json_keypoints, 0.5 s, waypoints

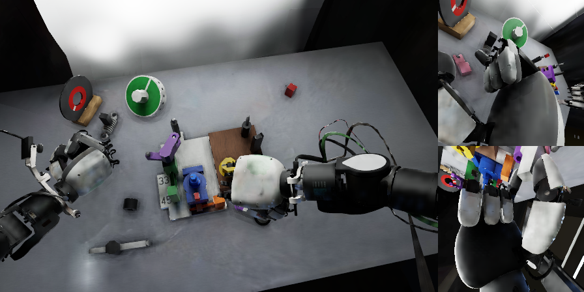R 346 -74 62, -46 26 -85, -50 -87 0, 20, tips 43 96 68, 46 50 73, 27 74 4, 40 74 -9, 51 73 -27. L 555 298 53, 59 30 -75, 34 -93 -11, 34, tips 35 -103 70, 35 -43 72, 12 -75 5, 24 -77 -10, 38 -77 -26. Camera 224 18 640, 42 -7 -90, -16 -99 0
{"right": {"points": [401.0, -105.3, 164.1, 355.9, -56.2, 62.4, 335.9, -91.1, 62.3], "thumb": [43.5, 96.5, 67.7], "index": [45.5, 49.8, 72.5], "middle": [26.8, 74.3, 4.5], "ring": [40.2, 74.3, -9.0], "little": [51.4, 72.9, -27.0]}, "left": {"points": [484.6, 261.9, 143.3, 564.5, 273.0, 50.4, 545.9, 323.6, 56.4], "thumb": [34.8, -103.2, 70.4], "index": [35.1, -42.9, 71.5], "middle": [12.3, -74.6, 4.9], "ring": [24.2, -76.5, -9.6], "little": [38.1, -77.5, -25.9]}}

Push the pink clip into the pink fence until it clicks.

{"right": {"points": [400.9, -105.4, 164.2, 350.8, -65.1, 62.4, 340.9, -82.5, 62.4], "thumb": [43.6, 96.5, 67.6]}, "left": {"points": [483.6, 265.0, 109.4, 562.6, 277.7, 16.2, 544.5, 327.0, 22.5], "thumb": [34.9, -102.5, 70.3], "index": [35.1, -43.5, 71.3]}}
